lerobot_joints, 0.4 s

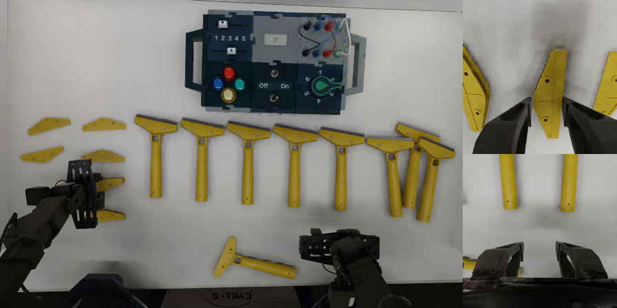R joints 21 -8 58 -1 42 -157, 192 -214 113, -1 0 -100, -2 -100 0, 44. L joints 6 20 46 0 22 -88, 280 318 26, 1 0 -100, 100 4 1, 29. Camera 431 -9 875, -8 1 -100, 0 -100 -1
{"right_j1.pos": 20.9, "right_j2.pos": -8.5, "right_j3.pos": 57.9, "right_j4.pos": -1.2, "right_j5.pos": 41.5, "right_j6.pos": -156.8, "right_grip.pos": 62, "left_j1.pos": 6.4, "left_j2.pos": 20.1, "left_j3.pos": 46.5, "left_j4.pos": 0.1, "left_j5.pos": 22.5, "left_j6.pos": -88.4, "left_grip.pos": 40}

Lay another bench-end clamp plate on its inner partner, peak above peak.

{"right_j1.pos": 20.9, "right_j2.pos": -8.5, "right_j3.pos": 57.9, "right_j4.pos": -1.2, "right_j5.pos": 41.5, "right_j6.pos": -156.8, "right_grip.pos": 62, "left_j1.pos": 5.9, "left_j2.pos": 21.1, "left_j3.pos": 46.6, "left_j4.pos": 0.5, "left_j5.pos": 21.8, "left_j6.pos": -88.6, "left_grip.pos": 26}
